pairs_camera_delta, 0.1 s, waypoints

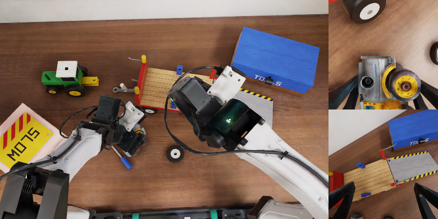R 126 -43 697, 21 -42 89, 87 49 3, 89. L -97 85 888, 40 12 91, 77 49 -41, 72. Camera 898, 0 -36 -93

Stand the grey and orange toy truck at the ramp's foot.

R: position x=+62 y=-22 z=+6 rotation rx=+0.5 ry=-7.4 rz=+16.9 grip=-9 | L: position x=+13 y=-18 z=-40 rotation rx=+0.6 ry=+0.1 rz=+0.3 grip=-4
